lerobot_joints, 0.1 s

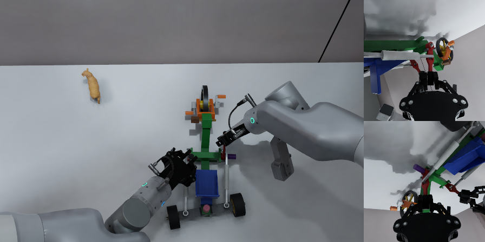R joints 105 18 -125 -69 -60 -47 -7, 527 -22 114, 15 37 -92, -68 71 18, 13. L joints -93 49 124 -117 101 -8 -33, 472 66 115, 70 -46 -54, 67 69 27, 13. Camera 110 81 1052, 44 0 -90, 1 -100 0
{"right_j1.pos": 104.5, "right_j2.pos": 18.2, "right_j3.pos": -124.6, "right_j4.pos": -69.1, "right_j5.pos": -60.2, "right_j6.pos": -46.8, "right_j7.pos": -6.9, "right_grip.pos": 19, "left_j1.pos": -93.1, "left_j2.pos": 49.2, "left_j3.pos": 123.9, "left_j4.pos": -117.4, "left_j5.pos": 101.3, "left_j6.pos": -7.7, "left_j7.pos": -32.7, "left_grip.pos": 19}

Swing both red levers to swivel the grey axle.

{"right_j1.pos": 107.2, "right_j2.pos": 22.6, "right_j3.pos": -125.4, "right_j4.pos": -80.3, "right_j5.pos": -58.9, "right_j6.pos": -39.6, "right_j7.pos": 1.4, "right_grip.pos": 16, "left_j1.pos": -96.0, "left_j2.pos": 48.3, "left_j3.pos": 121.4, "left_j4.pos": -114.5, "left_j5.pos": 93.8, "left_j6.pos": -12.4, "left_j7.pos": -27.5, "left_grip.pos": 15}
